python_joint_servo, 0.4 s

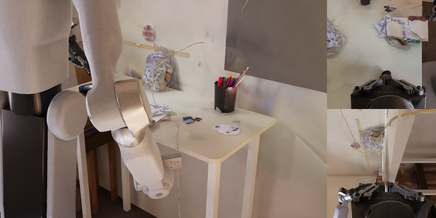R joints -111 59 23 82 89 -18 -61, 228 -215 9, 81 59 1, 1 0 -100, 6. L joints 24 -38 28 -89 -19 20 64, 448 100 85, -3 -64 -77, -100 4 0, 0. Camera -837 -779 596, 84 38 -39, 41 -91 0
right.servo_j([-1.932, 1.028, 0.399, 1.423, 1.549, -0.323, -1.064])
right.gripper.move(0.006)
left.servo_j([0.418, -0.658, 0.487, -1.560, -0.333, 0.341, 1.120])
left.gripper.move(0.000)

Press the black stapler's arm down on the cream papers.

right.servo_j([-1.928, 1.028, 0.396, 1.410, 1.547, -0.325, -1.064])
right.gripper.move(0.000)
